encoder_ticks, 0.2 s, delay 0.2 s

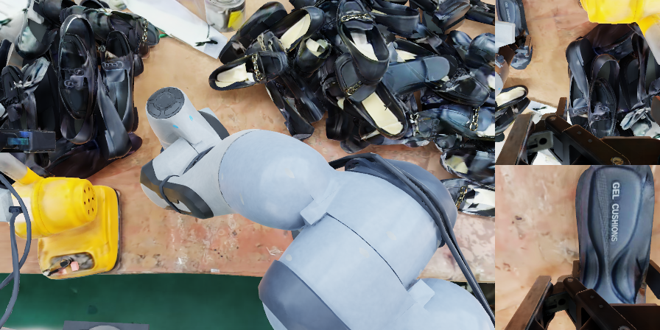R joints 53 30 -9 -112 1 144 54, 451 132 48, 6 -2 -100, 15 99 -1, 68. L joints -8 -65 16 -159 16 123 -4, 345 363 387, 46 0 -89, -2 100 -1, 87. Camera 69 -18 952, 40 2 -92, 4 -100 0
2655,2394,1945,779,2059,3682,2657,68,1956,1314,2230,239,2225,3448,2002,87

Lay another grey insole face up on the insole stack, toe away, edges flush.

2654,2403,1945,784,2071,3688,2641,44,1956,1314,2230,239,2225,3448,2002,88
